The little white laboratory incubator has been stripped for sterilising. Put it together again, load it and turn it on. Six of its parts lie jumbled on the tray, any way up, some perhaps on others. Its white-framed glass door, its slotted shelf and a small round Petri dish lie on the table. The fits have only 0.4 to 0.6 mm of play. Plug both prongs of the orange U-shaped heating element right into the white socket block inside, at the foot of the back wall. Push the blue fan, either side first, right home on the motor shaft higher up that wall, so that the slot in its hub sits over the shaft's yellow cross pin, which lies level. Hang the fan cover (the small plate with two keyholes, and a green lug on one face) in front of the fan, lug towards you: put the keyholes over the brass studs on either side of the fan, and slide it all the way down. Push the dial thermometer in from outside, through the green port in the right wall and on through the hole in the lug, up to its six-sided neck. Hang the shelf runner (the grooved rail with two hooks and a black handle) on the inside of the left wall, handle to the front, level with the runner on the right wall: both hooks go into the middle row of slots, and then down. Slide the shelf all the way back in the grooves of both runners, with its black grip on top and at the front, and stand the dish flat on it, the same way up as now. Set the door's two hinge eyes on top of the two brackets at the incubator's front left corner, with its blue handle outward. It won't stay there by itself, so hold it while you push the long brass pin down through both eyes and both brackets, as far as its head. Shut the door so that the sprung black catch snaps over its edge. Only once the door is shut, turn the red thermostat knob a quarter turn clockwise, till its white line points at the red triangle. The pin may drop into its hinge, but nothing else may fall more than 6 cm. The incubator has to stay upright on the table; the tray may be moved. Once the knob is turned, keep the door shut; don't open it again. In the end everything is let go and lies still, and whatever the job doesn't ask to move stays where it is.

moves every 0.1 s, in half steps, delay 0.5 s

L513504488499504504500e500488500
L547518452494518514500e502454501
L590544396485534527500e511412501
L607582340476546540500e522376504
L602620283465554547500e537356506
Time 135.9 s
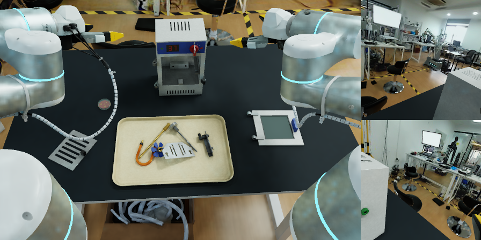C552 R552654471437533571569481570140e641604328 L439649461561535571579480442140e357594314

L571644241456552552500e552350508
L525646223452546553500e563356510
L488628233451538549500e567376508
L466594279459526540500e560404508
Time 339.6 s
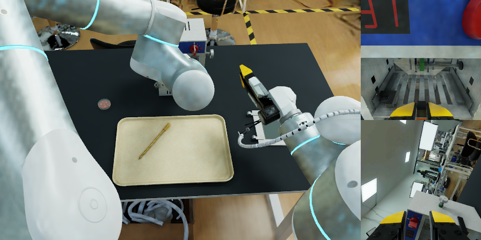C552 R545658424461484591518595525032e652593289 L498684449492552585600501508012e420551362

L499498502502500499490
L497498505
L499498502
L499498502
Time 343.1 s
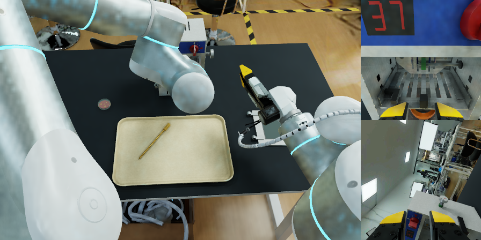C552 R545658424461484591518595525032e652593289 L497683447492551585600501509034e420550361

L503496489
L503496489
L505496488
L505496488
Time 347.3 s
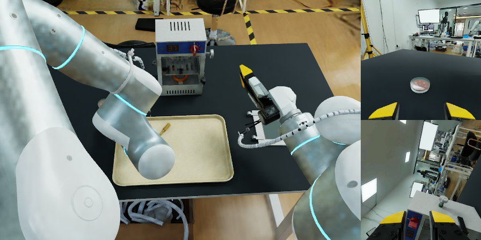C552 R545658424461484591518595525032e652593289 L438706417452539579586500552059e417554362

L483506521
L485508521
L483506519
L484506519
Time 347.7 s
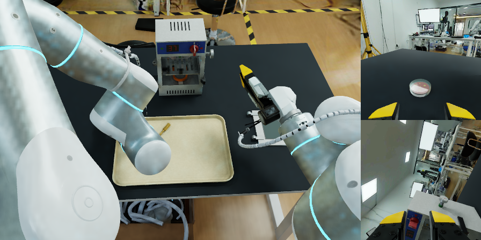C552 R545658424461484591518595525032e652593289 L435707421452539579586500552059e417554362

L486506518
L486506518
L487504514
L489504513
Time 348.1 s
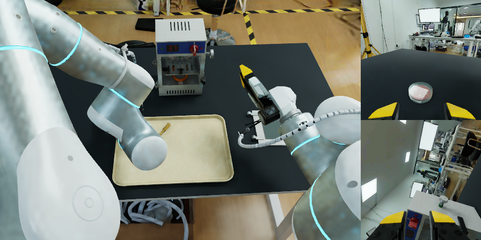C552 R545658424461484591518595525032e652593289 L432708425452539579585500552059e417554362

L491504511
L491504513
L491506511
L491504511
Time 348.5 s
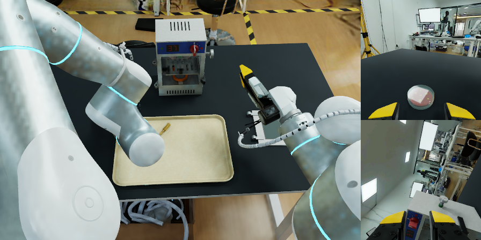C552 R545658424461484591518595525032e652593289 L431709428452539579585500552059e417554362

L492504508
L493502506
L495504505
L496504507
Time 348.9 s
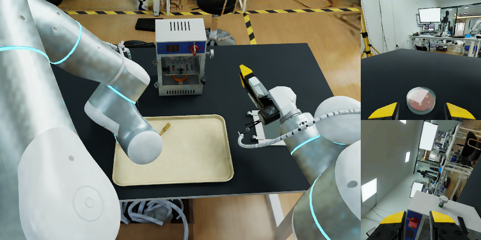C552 R545658424461484591518595525032e652593289 L429709430452538579585500552059e418555363

L494504508
L493502506
L493502506
L496504507
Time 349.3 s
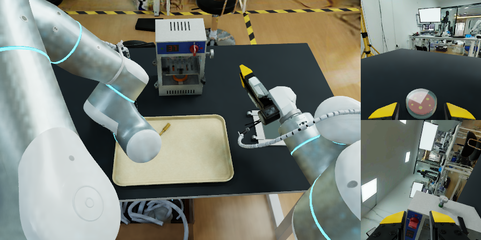C552 R545658424461484591518595525032e652593289 L428710431452538579585500552059e418555363

L494504508
L495504505
L493502506
L496504507
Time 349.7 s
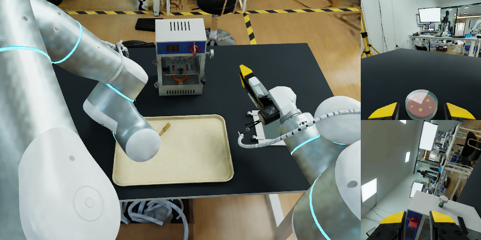C552 R545658424461484591518595525032e652593289 L427710432452538579585500552059e418556363

L495502505
L496502501
hold
hold
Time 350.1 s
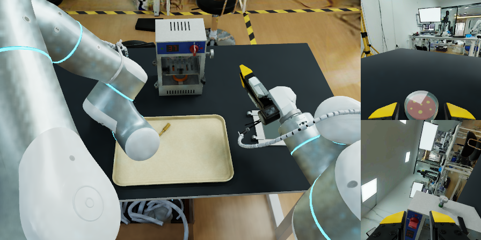C552 R545658424461484591518595525032e652593289 L427711434452538579585500552059e418556364

hold
hold
hold
hold
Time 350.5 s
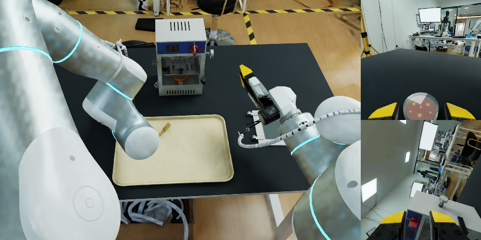C552 R545658424461484591518595525032e652593289 L426711435452538579585500552059e418556364

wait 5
L499502498500500500460
L499502498500500500460
L501504498500502500460
L501502498500502500460
L501504496498500501460
L501504496498500501460
L501492498
L501482498
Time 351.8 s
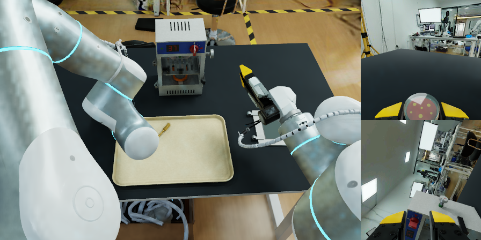C552 R545658424461484591518595525032e652593289 L426711435452538579585500552046e419556364

L501472498
L499466502
L499464502
L499470504
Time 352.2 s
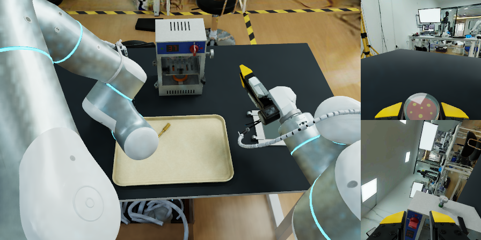C552 R545658424461484591518595525032e652593289 L426711435452538579586500552046e418556363

L499482504
L499492502
L500496500
hold
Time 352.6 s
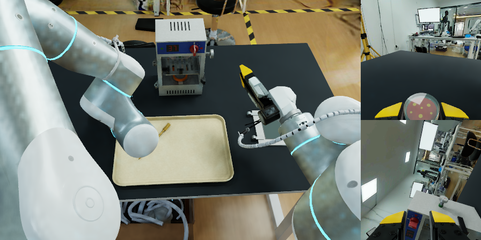C552 R545658424461484591518595525032e652593289 L426708434452538579586501551046e417553362

hold
L499472488e486478481
L502414454e455434436
L504364424e433402392
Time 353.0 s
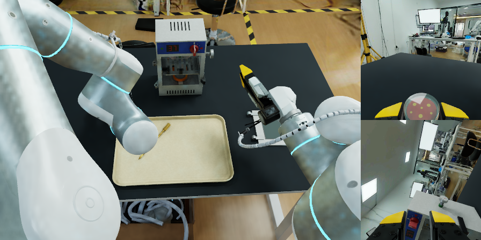C552 R545658424461484591518595525032e652593289 L426704434452538579586500552046e415551360

L504372431e439410392
L499424467e467450434
L494470493
L496492501
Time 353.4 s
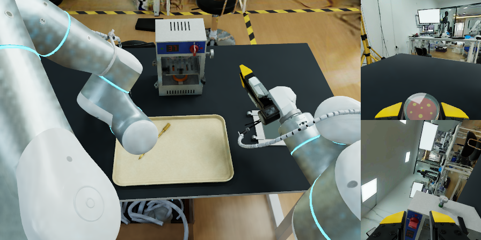C552 R545658424461484591518595525032e652593289 L426703433452538579586501551046e414550359

hold
hold
hold
L532498510500506500490e505506509
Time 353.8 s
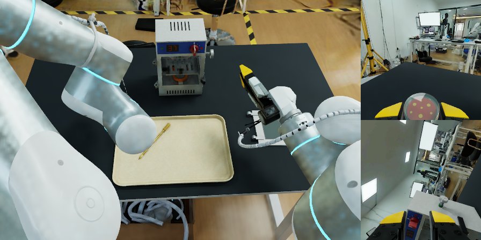C552 R545658424461484591518595525032e652593289 L427683422452539579586500551046e405536343

L619496525498522501490e517520531
L728492536498542501490e534538557
L811482528499556496490e550552575
L722490507498538494490e535538552
L718480491500536494490e539540549
L716470486501538498490e541542549
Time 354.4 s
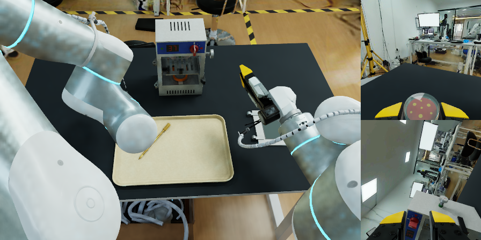C552 R545658424461484591518595525032e652593289 L431682423454538580587502549046e405536344

L698470480500532494490e536536542
L601488482500516494490e519520522
L533498493
L505504496
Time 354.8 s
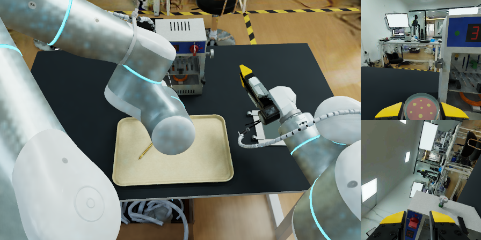C552 R545658424461484591518595525032e652593289 L471679428476539589597502525046e411542353

L503502497
L503502497
L503502497
hold
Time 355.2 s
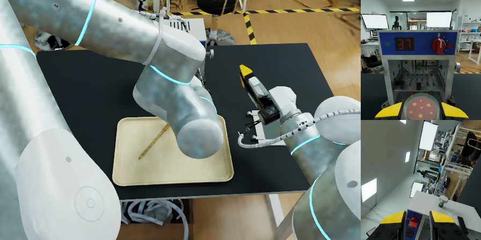C552 R545658424461484591518595525032e652593289 L501674426493538592600500507046e417548359

hold
hold
hold
L499502513
L496504524498500501490
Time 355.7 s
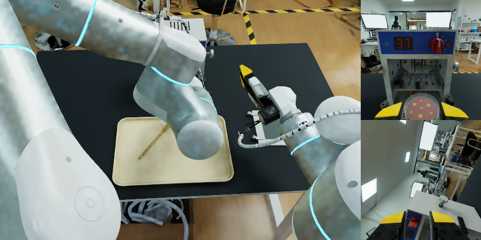C552 R545658424461484591518595525032e652593289 L502674425494538592600500507046e417548359

L493502535
L491500527
L493502527498498501490
L495504528
L492502538
L491502527
L492502525498498501490
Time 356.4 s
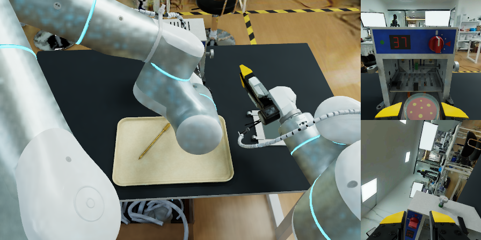C552 R545658424461484591518595525032e652593289 L502675429494539592600500506046e417548359

L495504528
L492502538
L493502527
L494502524
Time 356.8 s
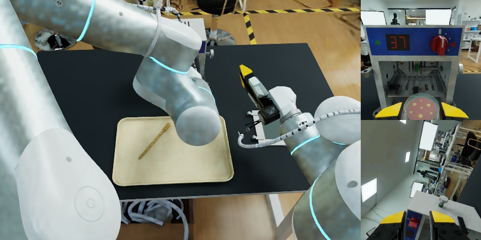C552 R545658424461484591518595525032e652593289 L501675433494540592600500506046e417548360

L496504524498500501490
L493502529
L491502527
L492502525498498501490
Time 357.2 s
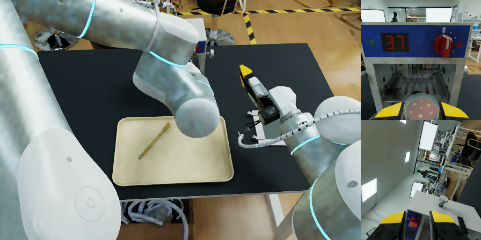C552 R545658424461484591518595525032e652593289 L501676438494541591600500507046e417549360

L496504522
L494500522
L495502520
L496502516
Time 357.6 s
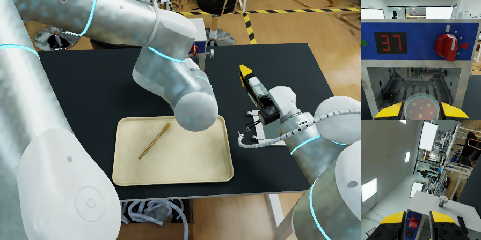C552 R545658424461484591518595525032e652593289 L501677442494541591600500506046e418549360

L496502516498498501490
L497502513
L496500514
L495502512
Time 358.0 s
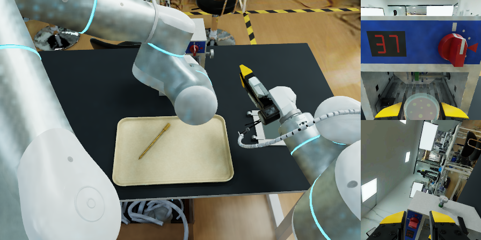C552 R545658424461484591518595525032e652593289 L500677446494542590600500507046e418550361

L497502511
L497502511
L497502511
L497502511
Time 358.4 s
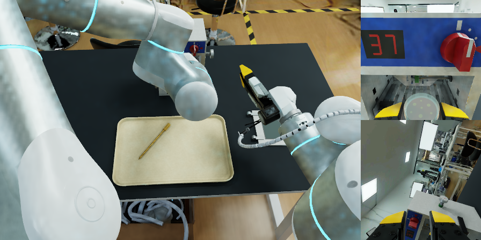C552 R545658424461484591518595525032e652593289 L500677448493543590600500507046e418550361

L497500511
L497500511498500501490e508492498
L496502509e508492498
L494496514
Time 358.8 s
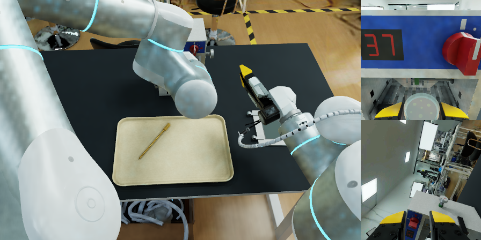C552 R545658424461484591518595525032e652593289 L500677450493543590600500507046e419551361

L496494516
L497496513
L496498509
hold
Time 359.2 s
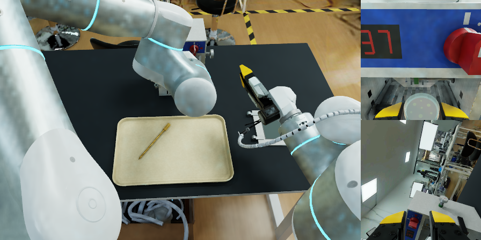C552 R545658424461484591518595525032e652593289 L500678451494544590600500507046e420550362

hold
hold
L498504507
L499506511
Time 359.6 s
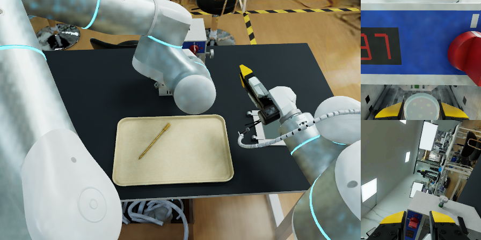C552 R545658424461484591518595525032e652593289 L499678453493544590600500507046e420550362

L498508515
L498508515
L497506511
L498504509
L499502511
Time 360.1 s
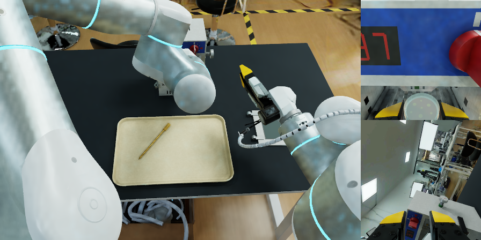C552 R545658424461484591518595525032e652593289 L499678453493544590600500507046e420550362

L499502513
L497502513502502499490
L498502507
L495504505504500501490
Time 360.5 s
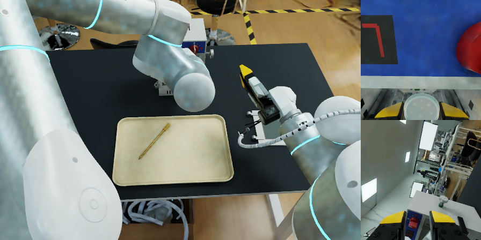C552 R545658424461484591518595525032e652593289 L499680456493544590600500508046e421551363

L500506506
L502508501
L502506501504500499490
L499504504
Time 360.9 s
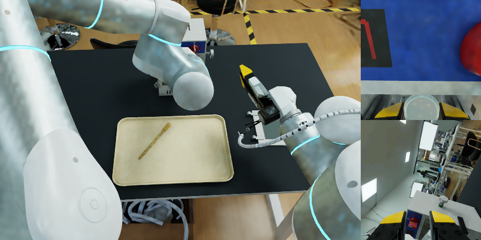C552 R545658424461484591518595525032e652593289 L499680457494543590600500507046e422552363

L502508499504500501490
L501510498
L505512495504502501490
L503508497
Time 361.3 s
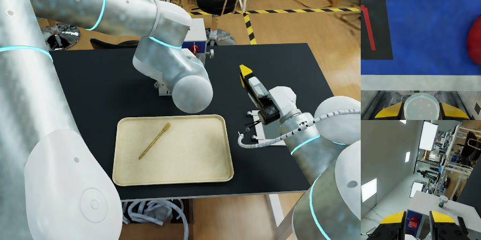C552 R545658424461484591518595525032e652593289 L499681459494541591600500507046e423553364

L503510495
L501506498
L499506498
L500506500
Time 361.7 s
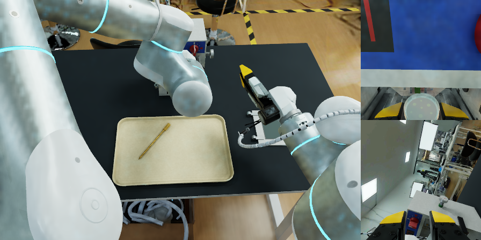C552 R545658424461484591518595525032e652593289 L498682459494538592600499507046e423554365

L500506500e497512503
L498504501e495512504
hold
hold
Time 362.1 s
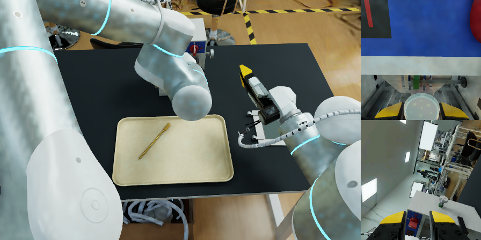C552 R545658424461484591518595525032e652593289 L499683459494537593600499507046e424554365

hold
hold
hold
L500500500
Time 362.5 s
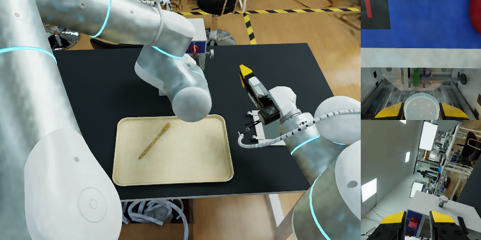C552 R545658424461484591518595525032e652593289 L499684459494538593600499506046e424556366

L500500500500500500514
L502500499500500500512
L502500499500500500510
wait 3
L501496489
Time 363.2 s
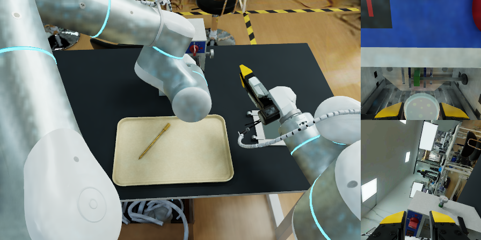C552 R545658424461484591518595525032e652593289 L499684459494537593600500507051e423556366

L502492477
L505490467
L505488467
L504492476
L502492479
L500492477
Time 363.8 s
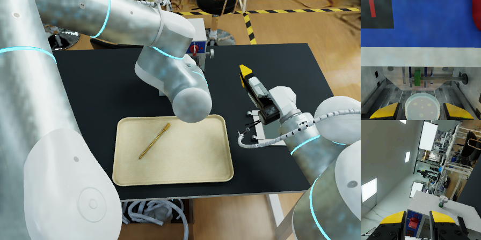C552 R545658424461484591518595525032e652593289 L499684458494537593600500507056e423556366

L501492475
L502492477
L502492479
L502492483
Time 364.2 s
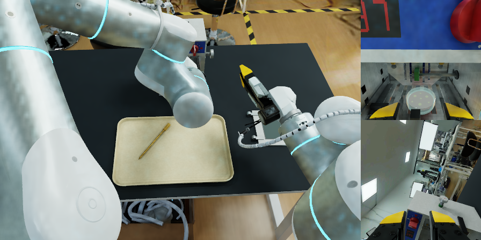C552 R545658424461484591518595525032e652593289 L499683453494537593600500507056e422554364

L502494485
L501494487
L501496487
L501496487
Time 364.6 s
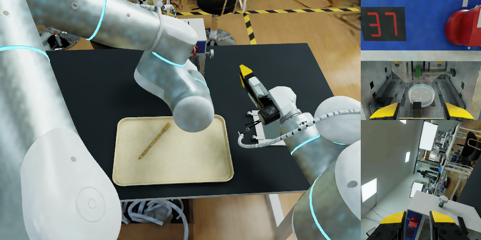C552 R545658424461484591518595525032e652593289 L499681449494537593600500507056e421553364

L501496487
L501494487
L501494489
L500496492
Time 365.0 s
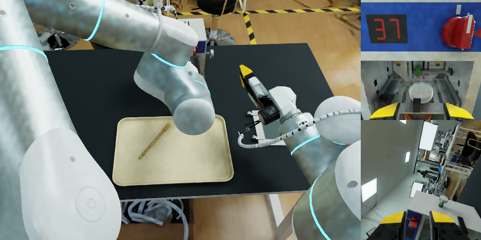C552 R545658424461484591518595525032e652593289 L500681446494537593600500506056e420553363

L500496492
L499496490
L501496489
L501496489
